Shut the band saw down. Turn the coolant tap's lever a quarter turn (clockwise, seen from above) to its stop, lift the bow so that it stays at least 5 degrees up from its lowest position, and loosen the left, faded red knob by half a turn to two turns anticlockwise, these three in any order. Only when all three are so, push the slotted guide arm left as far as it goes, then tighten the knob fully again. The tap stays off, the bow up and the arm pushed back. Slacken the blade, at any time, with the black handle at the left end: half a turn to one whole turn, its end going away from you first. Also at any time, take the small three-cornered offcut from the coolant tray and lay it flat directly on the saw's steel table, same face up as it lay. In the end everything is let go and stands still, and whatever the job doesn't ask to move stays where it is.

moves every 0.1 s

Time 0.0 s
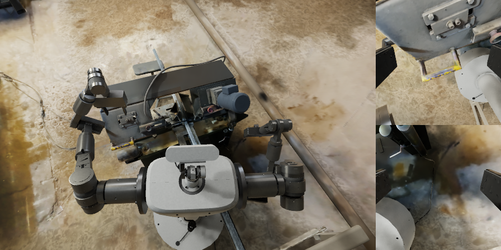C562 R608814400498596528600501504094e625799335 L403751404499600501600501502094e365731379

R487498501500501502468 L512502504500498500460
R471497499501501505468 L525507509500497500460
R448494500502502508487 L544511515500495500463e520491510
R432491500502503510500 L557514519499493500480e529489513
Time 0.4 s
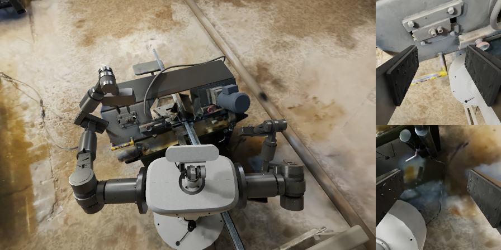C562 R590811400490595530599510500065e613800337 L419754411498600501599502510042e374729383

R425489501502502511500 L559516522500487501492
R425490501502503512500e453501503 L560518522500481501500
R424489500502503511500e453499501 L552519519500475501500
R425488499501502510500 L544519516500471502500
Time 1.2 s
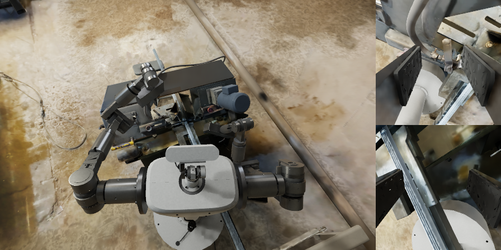C562 R533802399469589533592537488064e574797336 L450768426494600499565505576040e403732388

R426486498498503510500e466488501 L512536504499487501500e516527493
R427485498498503509500 L504538499499497500500
R427484498498505511500 L503527501499510500500
R426484497497506512500e470488495 L506516504498521499500
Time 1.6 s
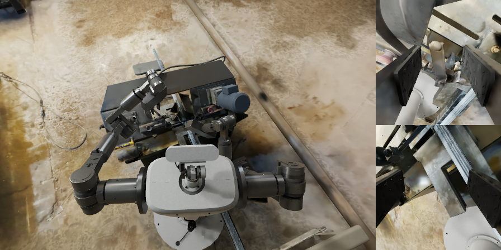C562 R503796399459585533585549479064e559791334 L452781427494600498568506573040e406739387

R428484497497510514500e477491493 L511507506498532499500
R431484499499512516500 L513504507498540499500
R431485496498515518500 L515503506497542499500
R434484496497519520500e501501501 L517503504497542499500e514494501
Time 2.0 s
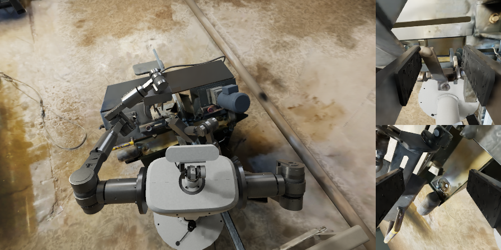C562 R470790398446573542559568456064e552789331 L457782431493600498599507513040e407733388

R437484498498520521500e505501508 L518502500497542499500e516499499
R438485498499521521500 L519503497497542499500
R448492501499516516500 L517503495497541499500
R457498505500510511500e503489528 L516503493497540499500
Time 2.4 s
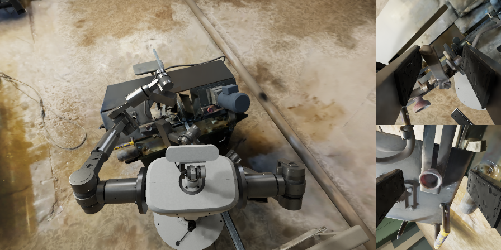C562 R451787398443562554530577444064e553788335 L463782430493600498591505458040e411731389

R468506511500505507500e504489527 L512503493498529499500e512509497
R476512514 L508502494499518499500e512514495
R482513511 L505503496499509500500
R486511508e501491515 L502503498
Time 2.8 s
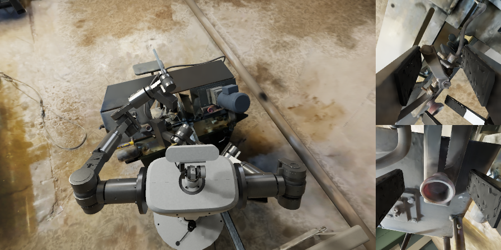C562 R442793405443560556526578443064e554784343 L466782429493600499578505438040e414733388

R491504502e501493512 L502503499
R496499498 L501502499
R498499496 L501502499
R497499496 L501502499e503506498
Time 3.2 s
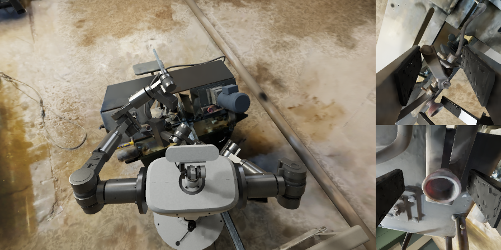C562 R440793406442559556526579444064e554783346 L466782429493600499578505438040e415733388

R497499496 L501502499
R497498495 L501501499
R499499497
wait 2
R499500499 L500501500500502500500
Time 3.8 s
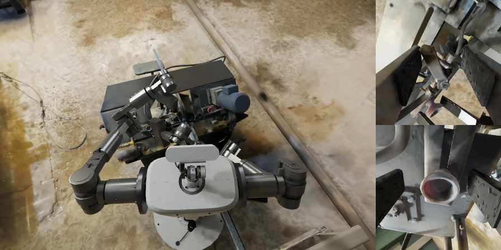C562 R441793405442559556526578443064e554783346 L466782429493600499578505438040e415734388

R498501499 L501500499500503499500
R498501498 L501500499500503500500
R498501498e504494513 L501500499500503500500
R498501499e506492517 L501500499500503500500
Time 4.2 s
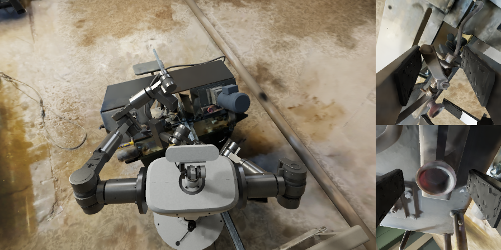C562 R439793404441559555525578443064e554782348 L466782428493600499576504435040e416734388

R499500501 L501501499499504500500e505505498
R499500499 L501500499499504500500e505506498
R499501498
R499500499e503494510 L501500499500504500500
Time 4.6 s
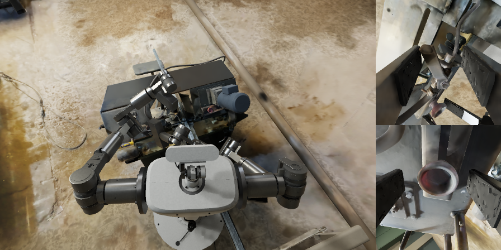C562 R439793403441559555525578443064e555781350 L467782428493600498573504431040e417735387

Re504493513 L501500498500507500500
R500499502 L502500498500507500500
L502500499500505499500
L501500498499505499500
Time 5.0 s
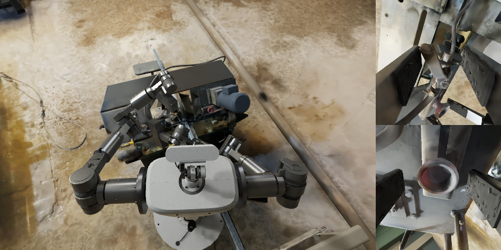C562 R438793404441559555525579443064e556780352 L468782427494600498567503425040e417735387

L501501498499507500500
L502501498500507500500
L502500498500506500500e504504498
L501500498499506500500e504504498
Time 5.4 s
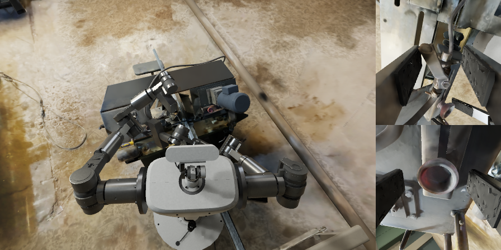C562 R438793404441559555525579443064e556780353 L468783427493600499559503420040e417736387

Re501497505 L502500498499506500500
Re501497505 L502500498500506500500
R500500500 L500500500500500500500
R500500500 L500500500500500500500
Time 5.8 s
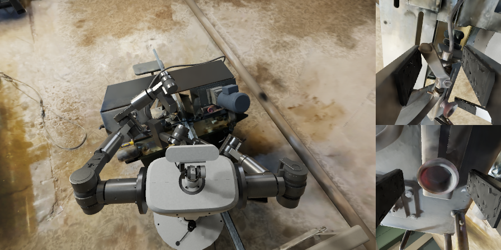C562 R438793404441559556525579443064e556779353 L468782427493600499557503418040e417736387

L500500500
L499500501
hold
hold
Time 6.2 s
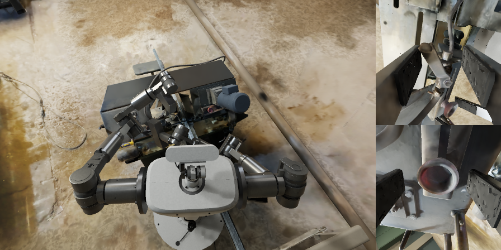C562 R438793404441559556525579444064e556779354 L467782427493600498556503417040e417735387

hold
R501501501500500500460 L501487501500501500511
R503502502500500500460 L501474503500500500511
R502501502500500500476 L496459503499504498500
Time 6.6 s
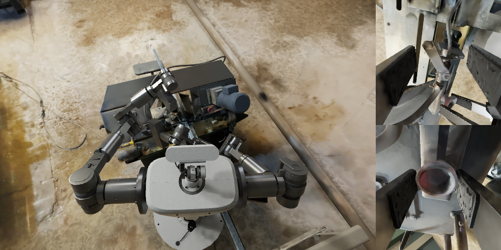C562 R439793404441559555525578443037e557779354 L468776427494600498554502416051e417731388

R501501501500500500484 L490451503498509496500
R500500500506493493484 L475461499496520492500
R500500500513487487484 L464475494495530489500
R501500501522478479490 L457484492494532488500
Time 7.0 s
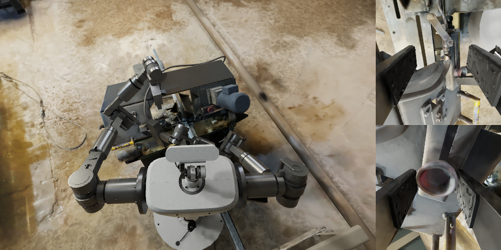C562 R439794404441559555543581460037e558776359 L457761425505600492521491403051e405725389

R501500501528471472490e506488517 L456487490493532487500
R501499502529470470490e503489513 L447490487495529484500e452515494
R500500500528471472490 L439491484496527483500e447520490
R500499501528471472490 L434495482498520483500
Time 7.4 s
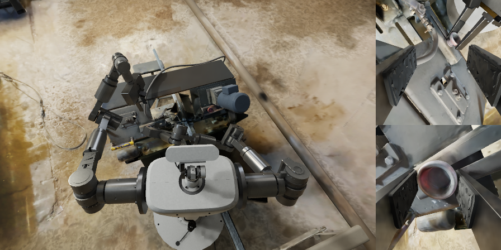C562 R439794404441559555579558522036e561769367 L434756418523595480474486404051e384730385

R501500502529470470490e503482516 L430498482500513482500
R500498502529470471490e501488510 L429501481501506483500
R500499501528471472490 L430503480501501484500
R500499501529470471490 L430504480501499484500
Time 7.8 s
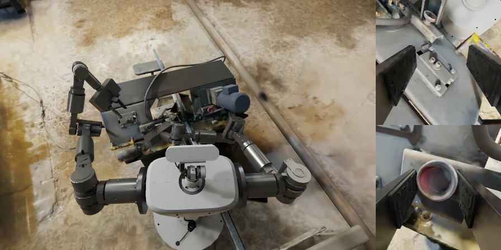C562 R440794404442560555570503572037e562760375 L405756409545587480463498407051e357739372

R500498501530469470490e500492505 L430504480501499483500e437514454
R500499501529470471490e500503498 L432504480502499484500e443508453
R500500501529471472490 L429504479502498484500
R500500500529470471490 L434511476504498480500
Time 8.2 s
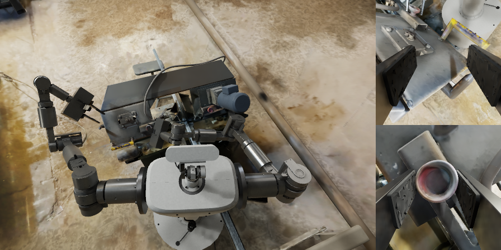C562 R440794405442559556521445581037e562758377 L377758399566574485464513407051e337746351

R500500500529470470490e500504497 L439518473506497476500
R500500500528470471490e500506496 L456532469511495473500
R500500500528470471490 L473543467514493471500e495553437
R500499500529470471490 L493552468516492471500e514564439
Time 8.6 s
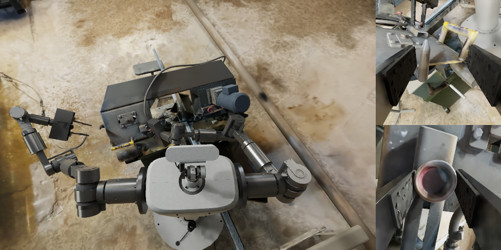C562 R440794406442559556459419543037e562758377 L362772386590543502481544412051e333763328

R500500500529470471490e500504498 L508557468518492471500
R500500500521478479490e500506496 L516556470518492472500
R500501499514485485490 L520556471517492472500
R500500500507492492490 L529539482512494480500
